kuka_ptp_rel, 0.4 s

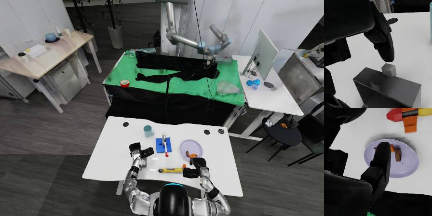R joints -5 -55 17 -39 -41 38 37, 250 -164 154, -7 17 -98, 95 31 -2, 46, tips -11 55 133, -10 111 130, -48 45 62. L joints -31 33 -25 23 43 35 -17, 369 235 85, -2 -1 -100, -99 -11 3, 80, tips 1 -39 133, -1 -131 132, -40 -46 63. Camera -86 56 1163, 66 2 -75, 5 -100 2

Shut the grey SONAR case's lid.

R: GRIP(52.4)
L: PTP_REL {A1 -0.66, A2 -1.55, A3 0.19, A4 2.76, A5 -0.08, A6 0.43, A7 1.79}
L: GRIP(85.0)
